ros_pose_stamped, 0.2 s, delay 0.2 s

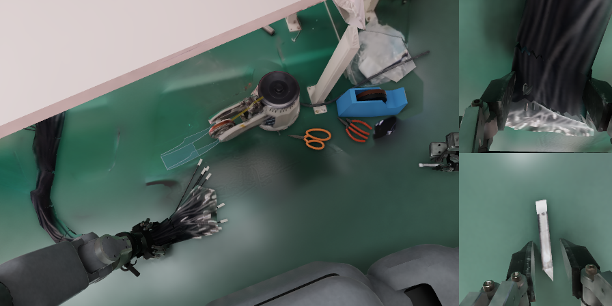R 195 -633 15, 0 0 -100, 94 -35 0, 27. L 273 201 35, 6 -40 -92, 99 13 1, 56. Camera 167 44 1063, 25 -9 -96, -34 -94 0
right_pose: {position: {x: 0.1953, y: -0.6331, z: 0.0148}, orientation: {x: -0.823, y: -0.569, z: 0.000, w: 0.001}}
right_gripper: {position: 0.0269}
left_pose: {position: {x: 0.2727, y: 0.2008, z: 0.0351}, orientation: {x: 0.648, y: 0.734, z: -0.130, w: 0.158}}
left_gripper: {position: 0.0559}

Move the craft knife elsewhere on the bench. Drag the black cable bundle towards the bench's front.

right_pose: {position: {x: 0.1955, y: -0.6339, z: 0.0150}, orientation: {x: -0.823, y: -0.568, z: 0.000, w: 0.001}}
right_gripper: {position: 0.0356}
left_pose: {position: {x: 0.2598, y: 0.1003, z: 0.0263}, orientation: {x: 0.737, y: 0.644, z: -0.156, w: 0.134}}
left_gripper: {position: 0.0155}
